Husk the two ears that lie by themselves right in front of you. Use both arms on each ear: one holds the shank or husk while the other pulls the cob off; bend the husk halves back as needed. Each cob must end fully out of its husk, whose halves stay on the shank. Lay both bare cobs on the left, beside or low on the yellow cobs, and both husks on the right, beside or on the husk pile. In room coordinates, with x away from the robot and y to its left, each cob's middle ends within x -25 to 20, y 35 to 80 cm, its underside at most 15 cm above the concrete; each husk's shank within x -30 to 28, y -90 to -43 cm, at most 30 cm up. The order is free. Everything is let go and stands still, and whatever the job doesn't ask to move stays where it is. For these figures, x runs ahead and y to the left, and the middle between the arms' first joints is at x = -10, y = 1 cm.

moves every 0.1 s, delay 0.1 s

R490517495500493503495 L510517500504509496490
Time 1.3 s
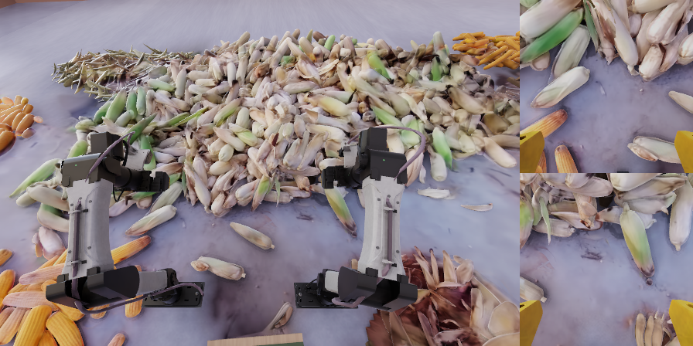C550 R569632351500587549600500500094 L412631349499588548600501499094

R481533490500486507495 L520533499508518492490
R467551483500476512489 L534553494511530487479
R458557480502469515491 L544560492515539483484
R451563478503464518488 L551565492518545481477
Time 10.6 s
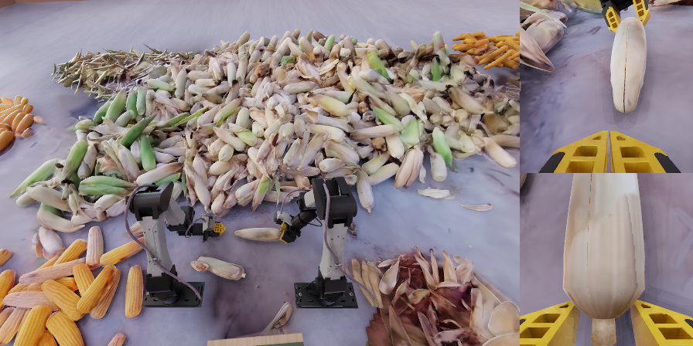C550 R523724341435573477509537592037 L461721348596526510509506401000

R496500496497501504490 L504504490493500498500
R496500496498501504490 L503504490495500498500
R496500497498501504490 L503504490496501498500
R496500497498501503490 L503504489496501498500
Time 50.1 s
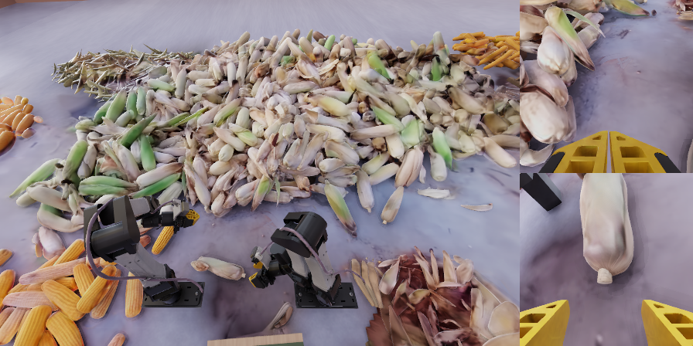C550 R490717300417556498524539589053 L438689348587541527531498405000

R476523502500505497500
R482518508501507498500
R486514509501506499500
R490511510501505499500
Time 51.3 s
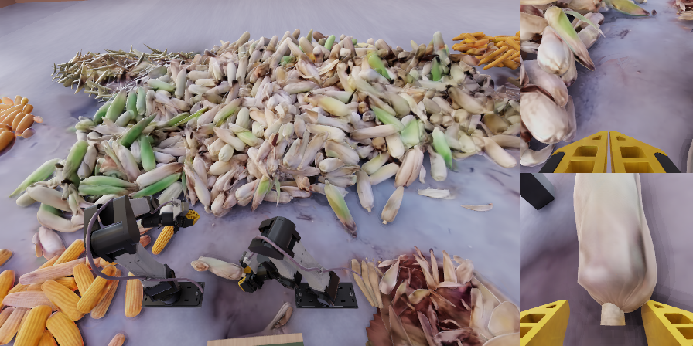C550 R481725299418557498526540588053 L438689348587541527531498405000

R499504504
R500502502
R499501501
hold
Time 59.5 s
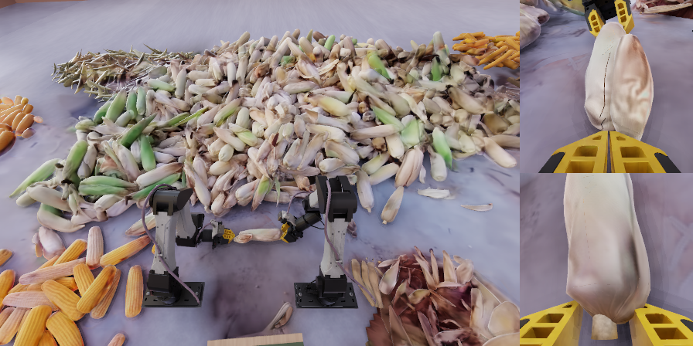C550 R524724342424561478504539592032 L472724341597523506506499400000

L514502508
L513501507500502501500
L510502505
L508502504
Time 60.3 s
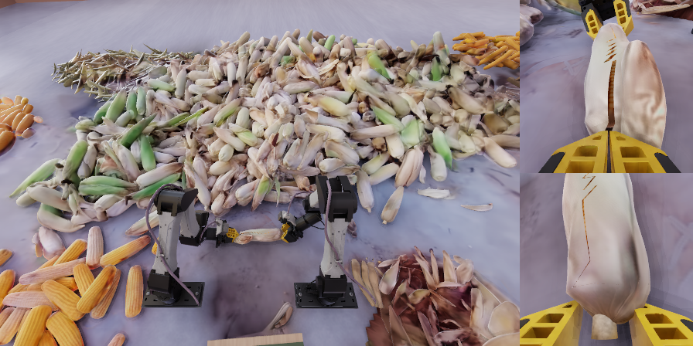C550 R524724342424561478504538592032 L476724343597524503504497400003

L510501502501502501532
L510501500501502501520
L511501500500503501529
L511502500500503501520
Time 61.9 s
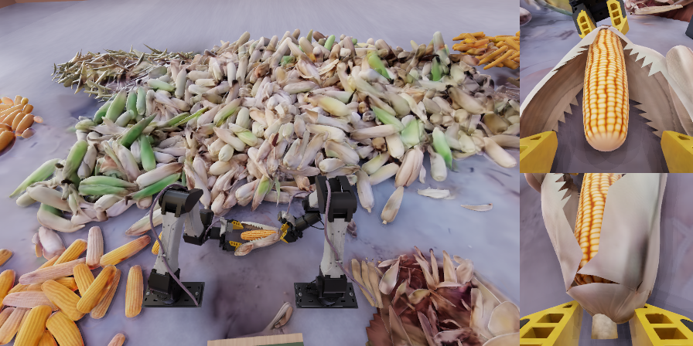C550 R523724342424561478504539592032 L480724342597524498499496400069

R502501502 L500501504502499501489
R502501502 L500500505
R502501502 L501501504
R501501501 L501500505
L501500505
L501500504
L501500504
L501500504
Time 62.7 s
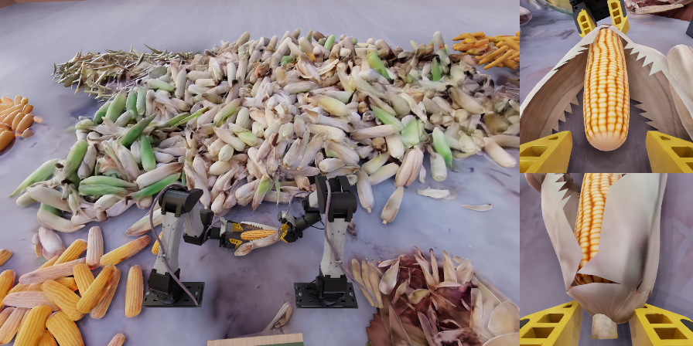C550 R523724342424561478504539592032 L480724342597524498499496400053

L501500503
L501500502
L501499502
hold
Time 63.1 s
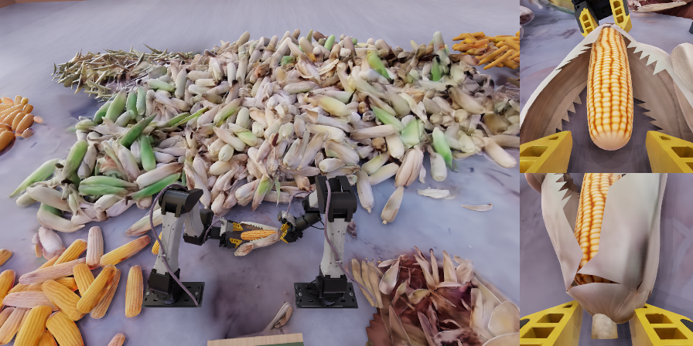C550 R523724342424561478504539592032 L480724343597525499500497400053

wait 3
L505501499500501500500
L510502497500503500500
L513503497499503500500
L512504497498503500500
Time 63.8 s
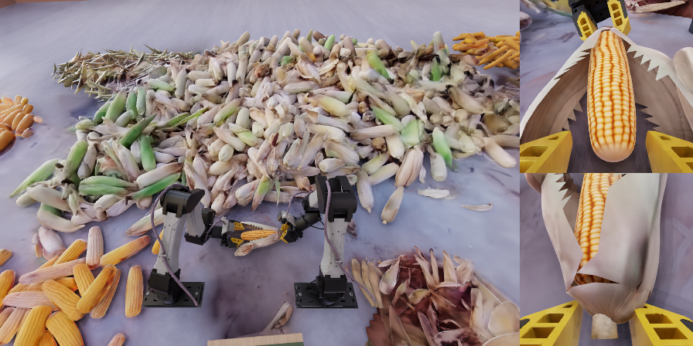C550 R523724342424561478504539592032 L482724343597524498497500400053

L509504498497502501494
L508504498496502501494
L508504497497502501500
L508504496496502501500
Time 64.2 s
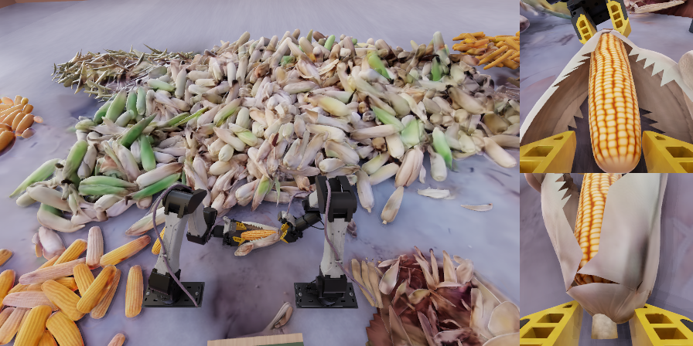C550 R523724342424561478504539592032 L484724344597524497497501400047

L507504495496502501500
L507504495497502501500
L505504495497501501500
L500505498497500501500
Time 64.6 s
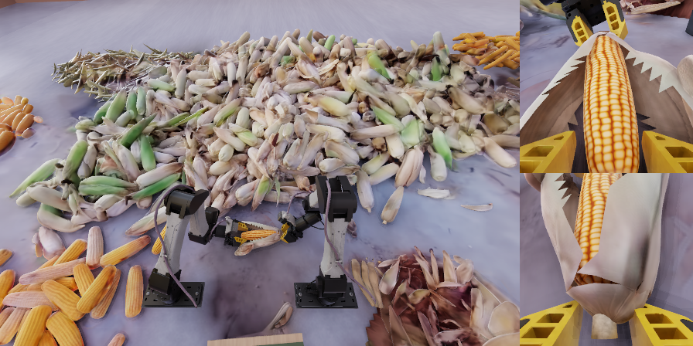C550 R524724342424561478504539592032 L486724343597524495494501400047

L498504499497499501500
L499502500
hold
hold
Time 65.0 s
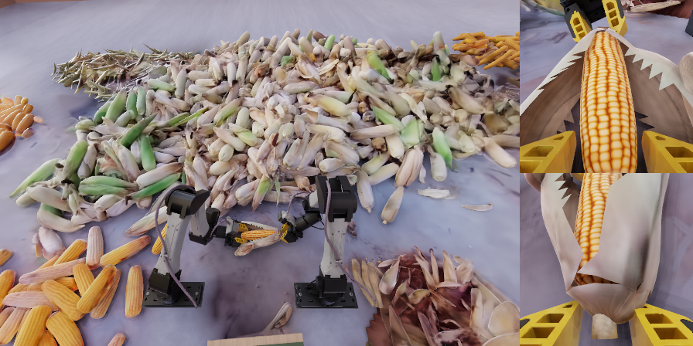C550 R524724342424561478504539592032 L486725342597525494495498400047

L499500500500500500460
L499500500500500500460
L499499500500500500464
L499499500500500500464
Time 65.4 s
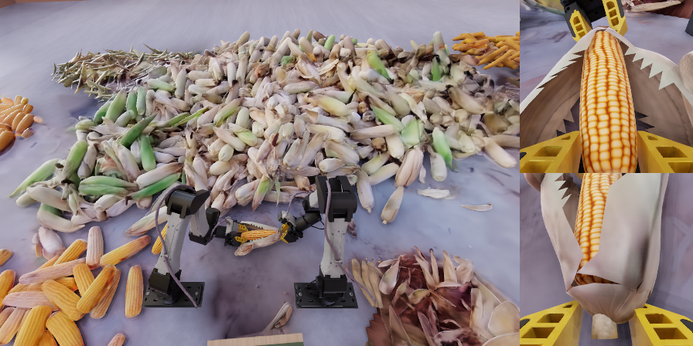C550 R524724342424561478504539592032 L486725342597525494495498400038

L499499500500500500464
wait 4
R500501500 L499503500
R500502500 L498506499
R500503500 L495508499
R500504500 L492511499
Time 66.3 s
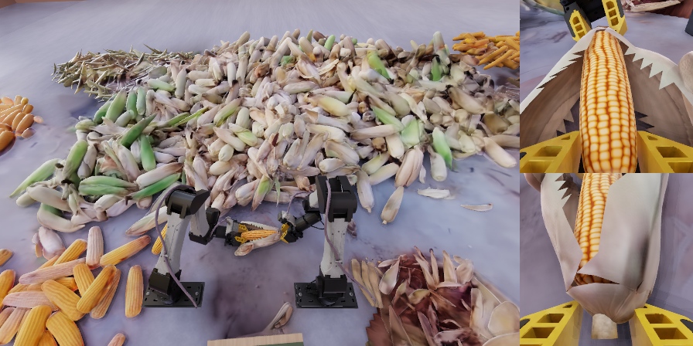C550 R524724342424561478504539592032 L486725342597525494494498400038

R500504500 L489510499
R500504500 L486510498
R500504499 L484509497
R501505499 L482509497
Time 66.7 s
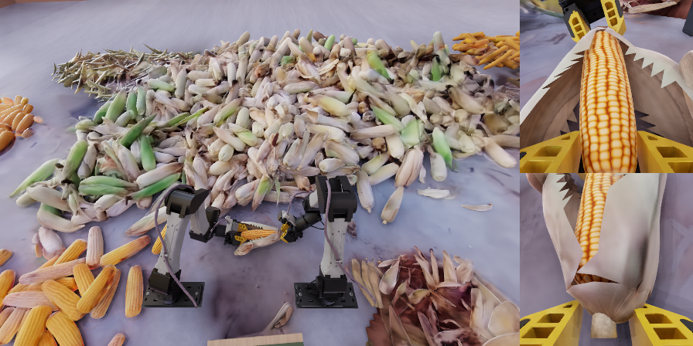C550 R523724342423560478504539592032 L485725343597523492492499400038

R502505499 L481509497
R503505499 L481509497501497502490
R505505500500500497490 L481509498501496502490
R506505500500500496490 L481509498500496502490
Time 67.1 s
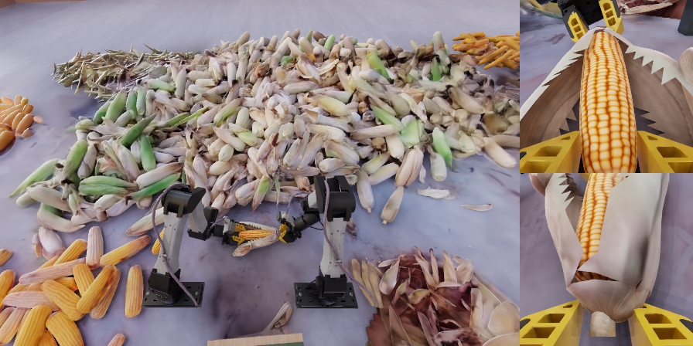C550 R522724341422558477503539592032 L482726343597523491492498400038

R506504500500500497490 L488506499502498501490
R504503500 L489505500502498501490
R503501500 L489504500502497502490
L489504501502497502490
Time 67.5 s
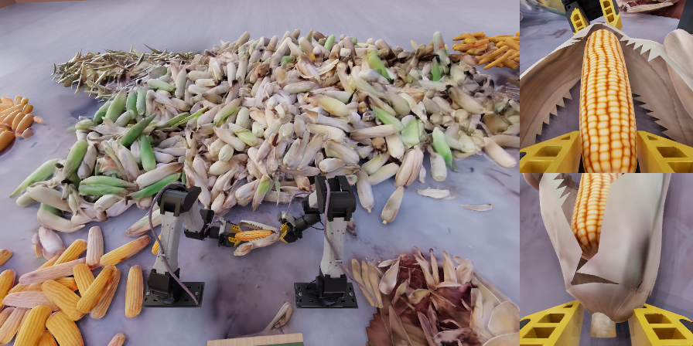C550 R523725342423560478504539592031 L478727342597522493493497400038

L491504502502497502490
L493504502502497502490
L495504502502497502490
L495505501501497503490
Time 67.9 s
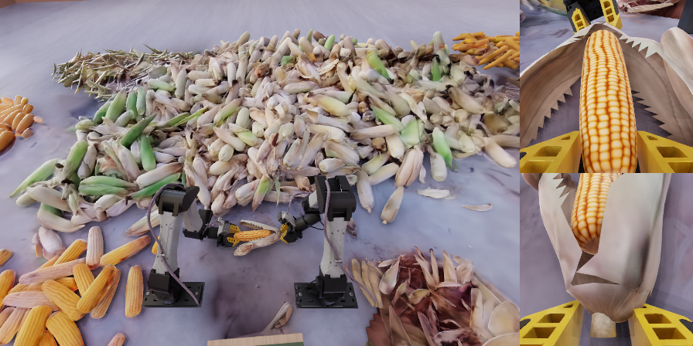C550 R523725342423560478504539592031 L477726342597522493494497400038

L495505501501497503490
L495505501501498503490
L495505501501498502490
L496504502502498502490
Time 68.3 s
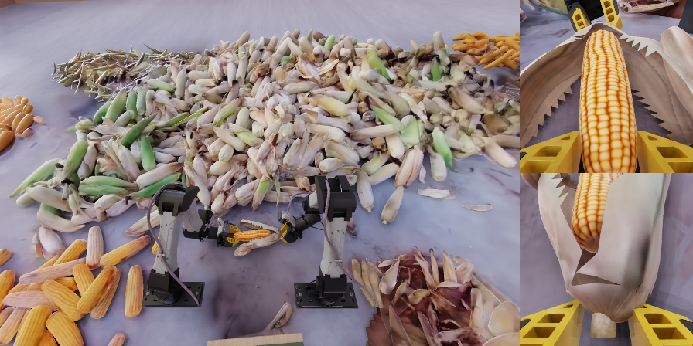C550 R523725342423560478504539592031 L477726342597522494494497400038

L497504502502498502490
L497505502501498503490
L497505501501498502490
L497504501501498502490
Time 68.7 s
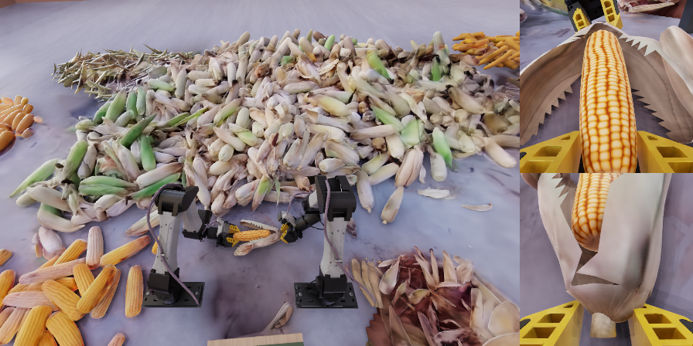C550 R523725342423560478504539592031 L477726342597522494495498400038

L497505501501498502490
L498505501
L498505501
L498505501
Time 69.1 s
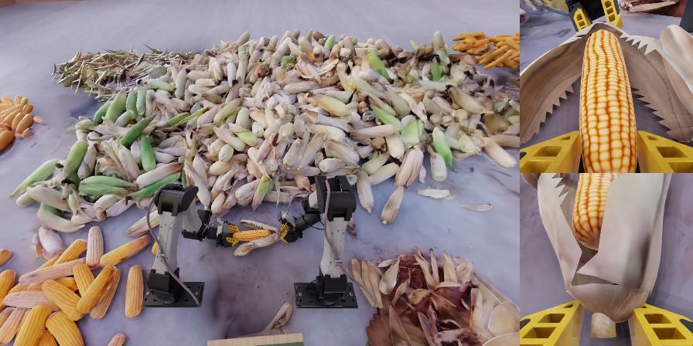C550 R523725342423560478504539592031 L476726342597522495495499400038

L499504501
L499504500
L499504501
L499504500
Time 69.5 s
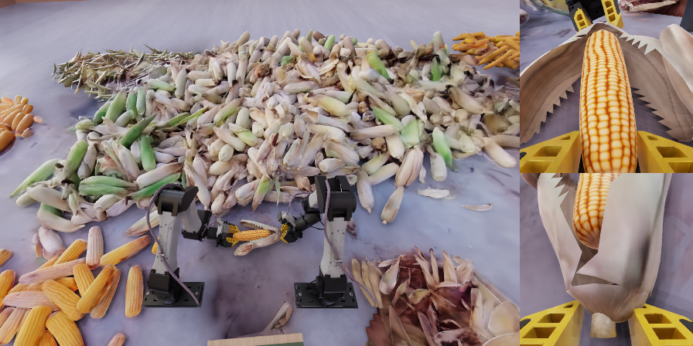C550 R523725342423560478504539592031 L476726342597522495495499400038

L499504500
L499504500
L499504500
L499504500
L499504500
L493495500499498503490
L487487500499497503490
L480481502501496506490
L477477504506496507490
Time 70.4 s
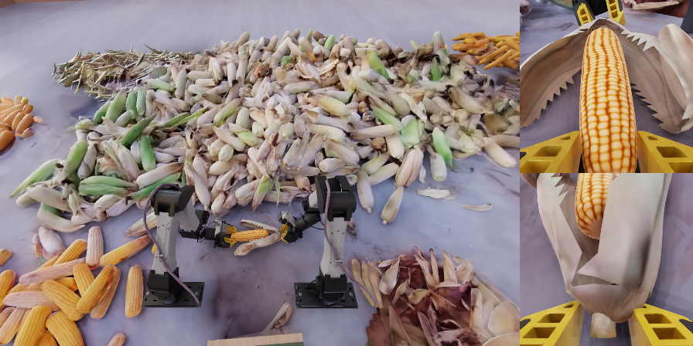C550 R523725342424560478504539592031 L473726341597526497499492400038

L475471507511497507490
L474466509513498505490
L477463510514499503490
L481461511515499501490
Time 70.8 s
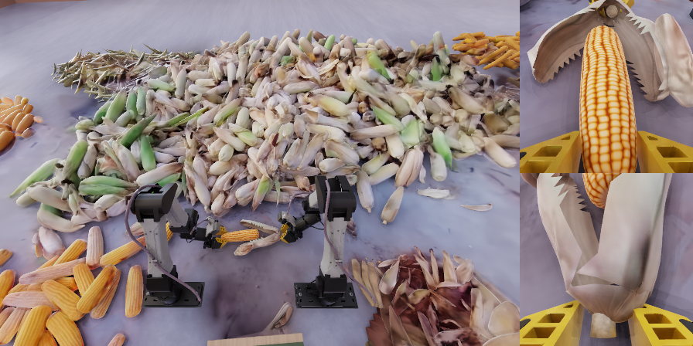C550 R523725342424561478504539592031 L462723340591541503509487401038

R509487500500503500490 L480455502512497503490
R519474500500507500490 L477449492508494506490
R533454505501517500490 L470442481505490511490
R539439508504525502490 L464439478504487516490
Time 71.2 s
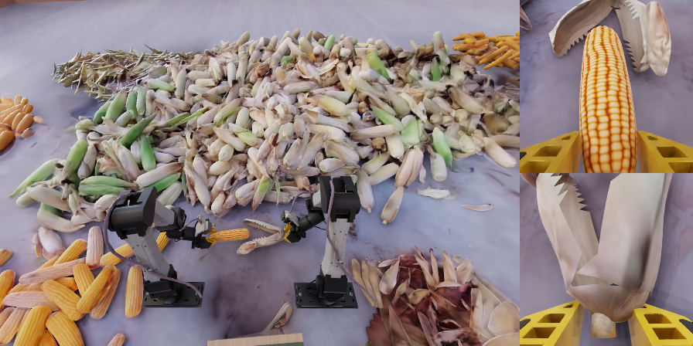C550 R529722342424562480510541591031 L451714336584554508517489402038

R545433508503534503490 L459439476503485520490
R548435508501540504490 L456442476502485522490
R552449504499545506490 L453447476501484524490
R555460503499548507490 L448447483502485527490
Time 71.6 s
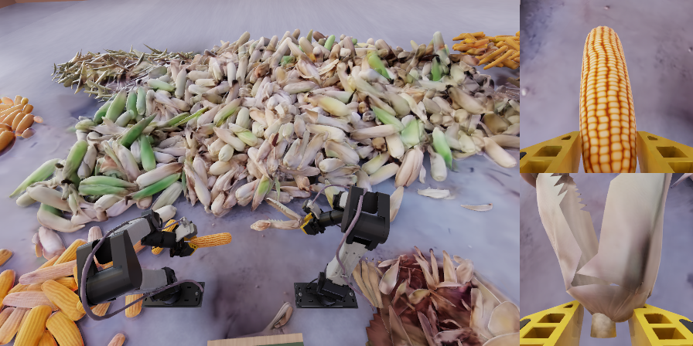C550 R548703346426566513544534583031 L436697322565574516538486408038

R559475499499549509490 L444453496503479523490
R562482500500549510490 L444462502502473517490
R563487499501549511490 L447472508501468511490
R562488499502549511490 L450475511501466508490
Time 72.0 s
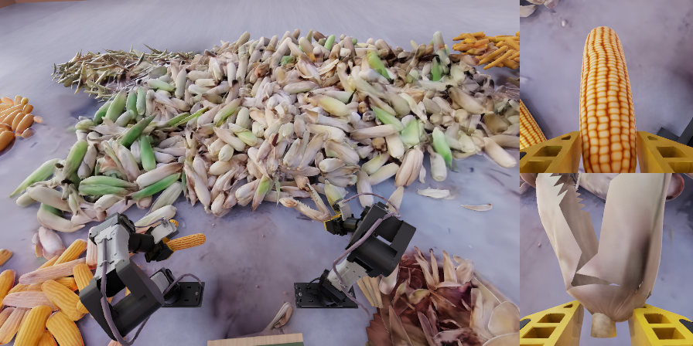C550 R574697346445566551582531548031 L416686317538589524563494422038

R562488498502549511490 L458482513503473504490
R562488498502549513490 L464488514504482501490
R562491497502549513490 L474496514506491499490
R563494496502550514490 L479500515508496500490
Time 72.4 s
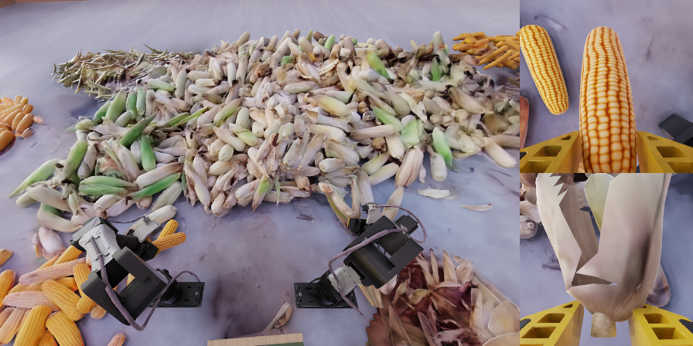C550 R601694347481563575596528501031 L402686316526593526582494442038

R564495494502551514490 L488502516510499500490
R566498493503552514490 L497505515510501500490
R567505493503553514490 L504508513509501498490
R568512492503554514490 L508509511508501497490
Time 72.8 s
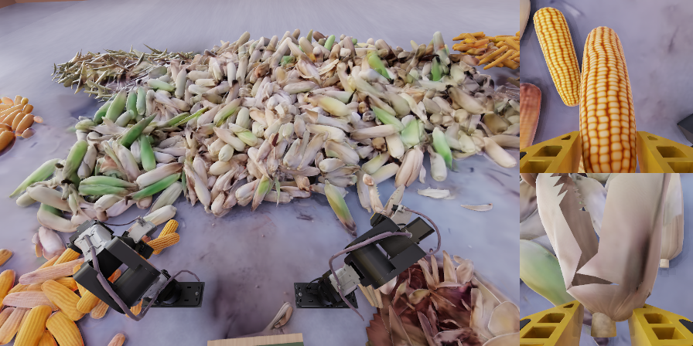C550 R627691346522559578584529454031 L395690317522593528583497445038

R572519493503549512490 L507507510508501497505
R578518495503545507490 L506505510508501497500
R576528497503534504490 L504505507508501497500
R573537498503526503490 L502505505508501497500
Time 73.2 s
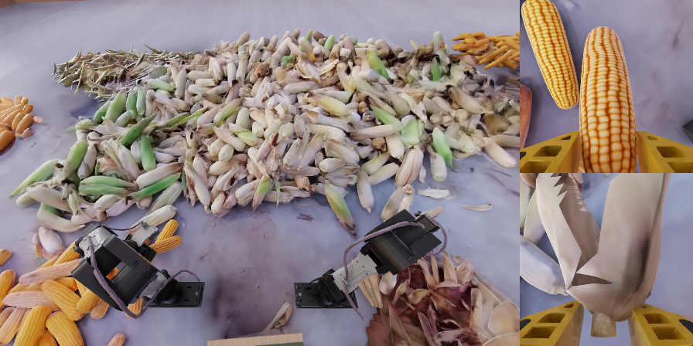C550 R651698344551562560550535421031 L395696316523593528583496444038

R566542499503519502490 L499507502508501497500
R561542499503516501490 L497509501508501498500
R544533501503512499490 L495516497509502499500
R531527504503508499490 L493521494509502499500
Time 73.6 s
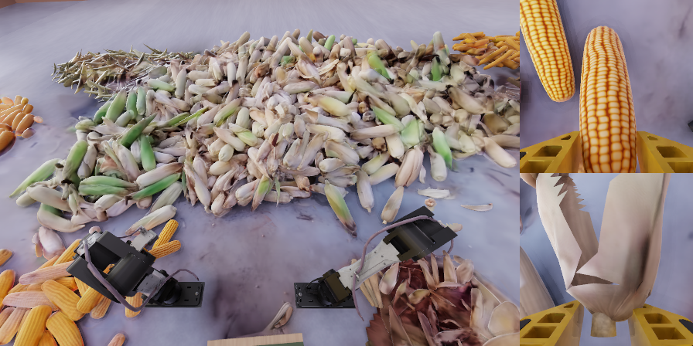C550 R672715342561564547531536412031 L393701312523593528584495446038

R517522505503504499490 L494530495508503499500
R511519505504502499490 L498533497508504498500
R505510505503501499490 L502530501508504497500
R503503505503500500490 L504527503507503497500
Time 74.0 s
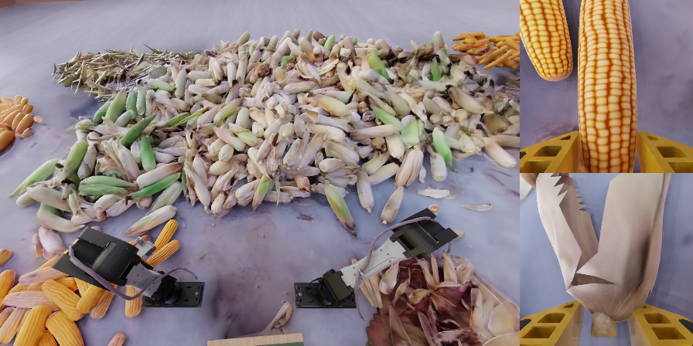C550 R677724342563563544527536411031 L388713307522593529584497446038

R503497506503500499526 L505523506507503497500
R502498506503500499526 L506521507507502497500
R502498506503500500522 L507511508507501498500
R501499506 L508502510506501498500
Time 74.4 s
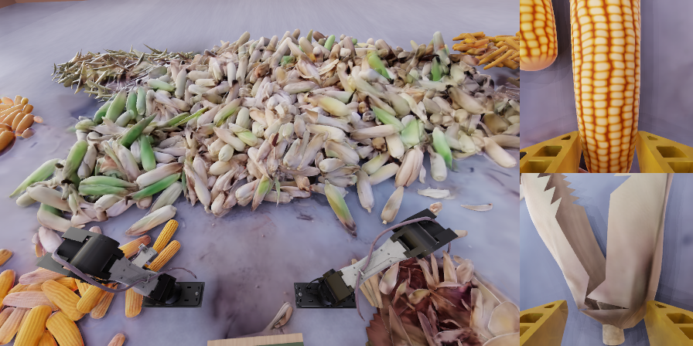C550 R678724342564563544527536411056 L387723305523593530583498445038

R500500505 L507496511506501498519
R498502504 L505495512506501498519
R498502503 L504494512506501498511
R498501503 L503494512507501499500
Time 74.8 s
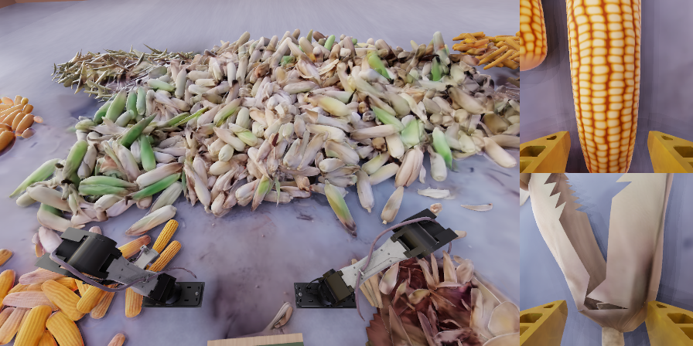C550 R679724342564562544526537411056 L388724305523593530583497445055

R499500502 L503494511506500499500
R499499502 L502495509505500499500
L501496507503500500500
L500497504
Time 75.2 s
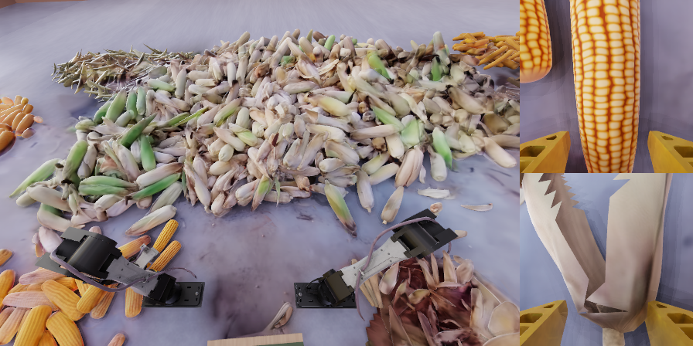C550 R679724342564562544525537411056 L389724307525591534583498444056

L499498502
hold
hold
hold
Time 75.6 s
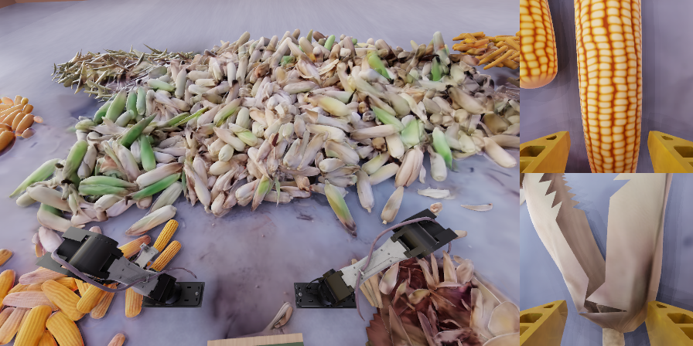C550 R679724342564562544525537411056 L389723308525590535583499444056

R493484496 L497483495
R486469491 L494466491
R483447490 L485446493501494504500
R488426492 L482436493500487505500
R496428495501500496500 L484445495499486505500
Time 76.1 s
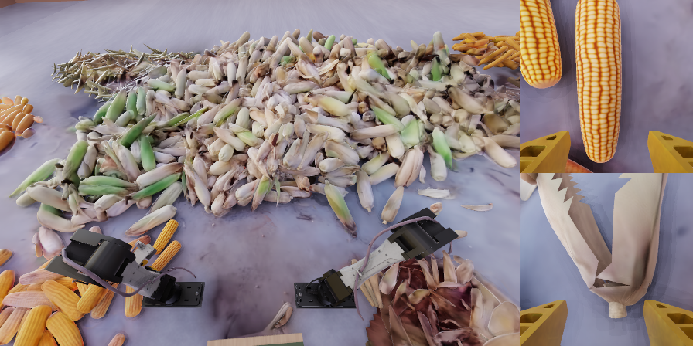C550 R674717341562565545525538411056 L391710306528589536584495446055

R498442496501500496500 L481456498499485506500
R496471495 L484475499500489503500
R498486495 L487487499500493502500
R499490496 L488494499500496502500
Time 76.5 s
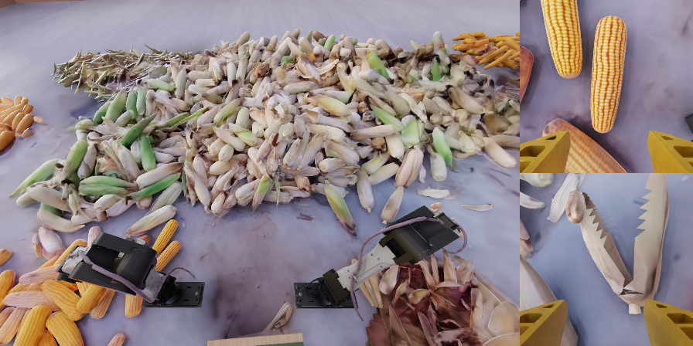C550 R674702341563562546526538411056 L389697305521590538590498456056

R499489496 L490496499500497502500
R499490496 L490496499500497502500
R499489496 L490496499500497502500
R500490496 L491496499
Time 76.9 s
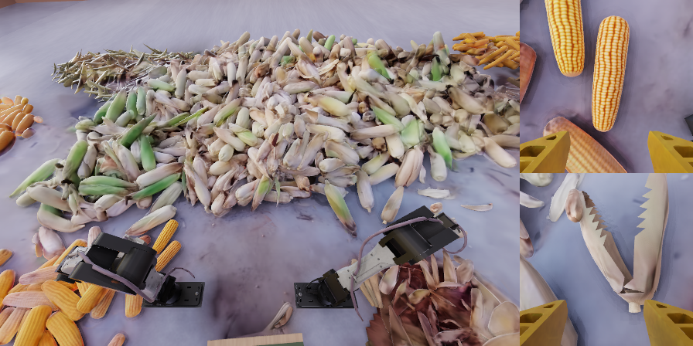C550 R674701341563563546526538411056 L389697305520590538591498458056

R500493497 L494498499
R499499497 L497500499
R497503498
R498504498
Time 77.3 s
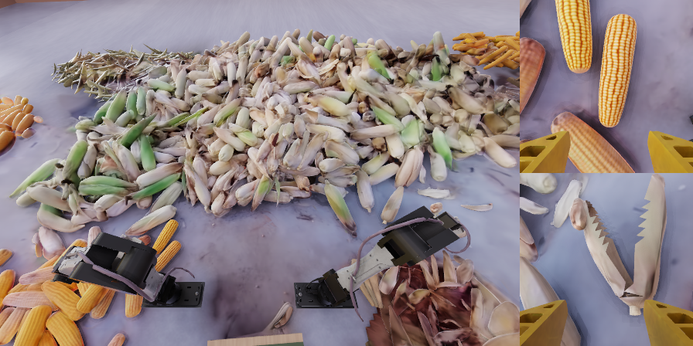C550 R674698340564561546526538411056 L387696305518591539591499459056

R498503499
R499502499
R499502499
hold
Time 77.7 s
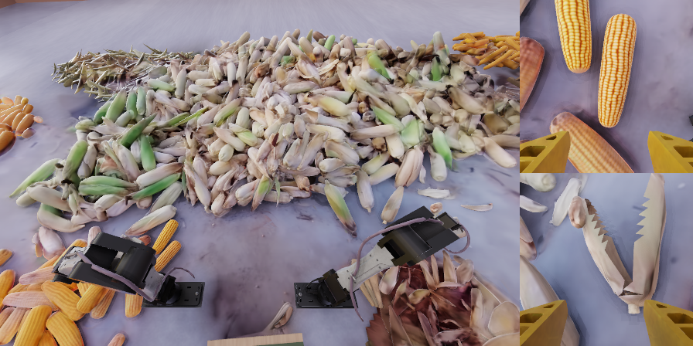C550 R674699340564562546527538411056 L387696305518590538591499459056

hold
hold
hold
hold
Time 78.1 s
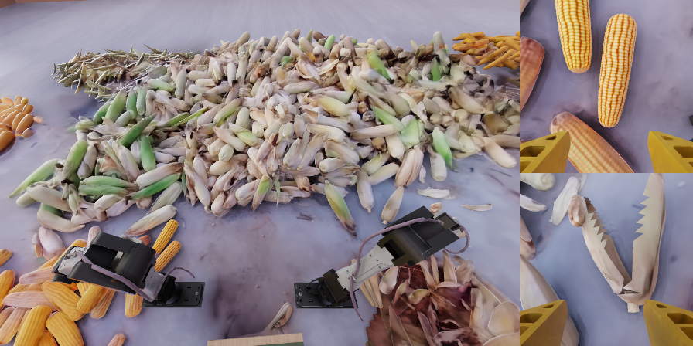C550 R674699340564562545526538411056 L387696305518590538591499459056

hold
hold
hold
hold
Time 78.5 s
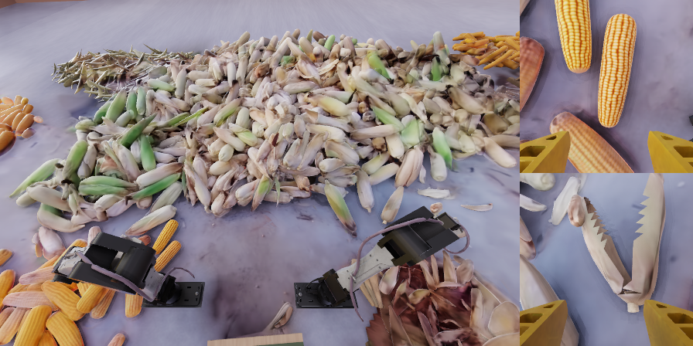C550 R674699340564562545526538411056 L387696305518590538591499459056

hold
hold
hold
hold
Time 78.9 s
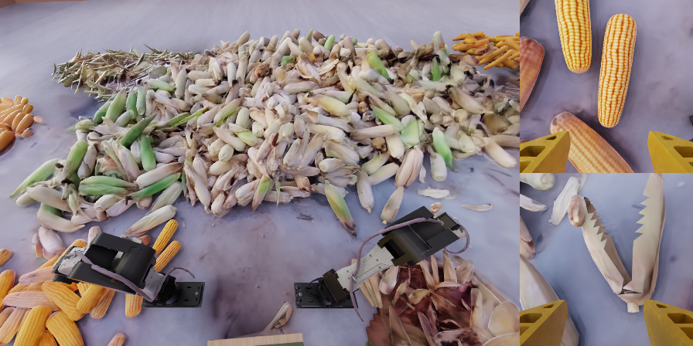C550 R674699340564562545526538411056 L387696305518590538591499459056

done
